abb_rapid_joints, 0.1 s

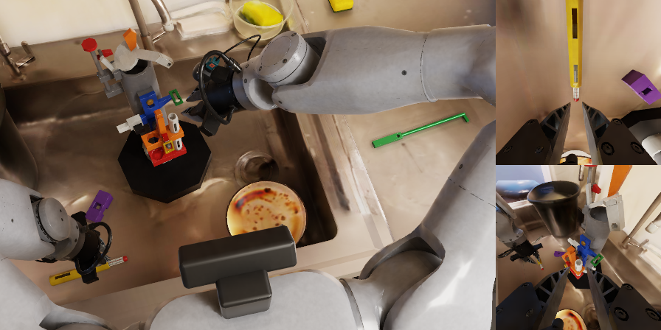R joints 47 -55 -54 -116 114 10 5, 429 20 349, 36 63 -68, 88 -48 1, 26. L joints -28 -55 91 -112 115 2 8, 287 240 65, 2 -25 -97, 99 10 0, 18. Camera -71 19 1115, 43 -9 -90, -21 -98 0
T_ROB_R: MoveAbsJ [46.7,-55.5,-53.8,-115.8,113.8,10.2,5.5], vmax, fine, tool0;
T_ROB_R: g_MoveTo 26.5;
T_ROB_L: MoveAbsJ [-28.1,-55.2,90.9,-111.9,115.2,2.3,8.1], vmax, fine, tool0;
T_ROB_L: g_MoveTo 17.7;

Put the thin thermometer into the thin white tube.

T_ROB_R: g_MoveTo 25.7;
T_ROB_L: MoveAbsJ [-25.7,-55.2,89.8,-110.7,115.3,2.6,7.5], vmax, fine, tool0;
T_ROB_L: g_MoveTo 25.1;
